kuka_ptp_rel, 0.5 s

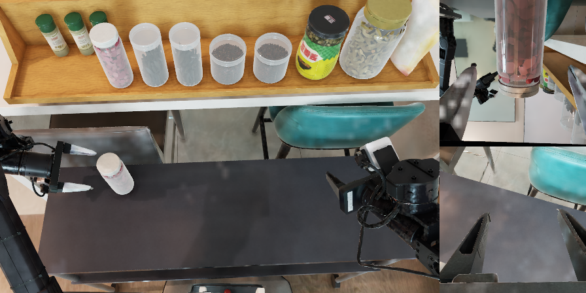R joints 22 75 -49 12 1 1, 278 -215 135, 75 32 -58, 39 -92 -1, 69. L joints 26 150 -99 82 -57 -46, 343 342 -39, 5 -91 -41, 100 5 1, 82. Camera 6 15 776, 45 1 -89, 2 -100 -1

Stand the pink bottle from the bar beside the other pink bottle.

R: GRIP(69.2)
L: PTP_REL {A1 -4.77, A2 -2.13, A3 8.22, A4 -12.13, A5 -3.14, A6 -7.08}
L: GRIP(82.9)
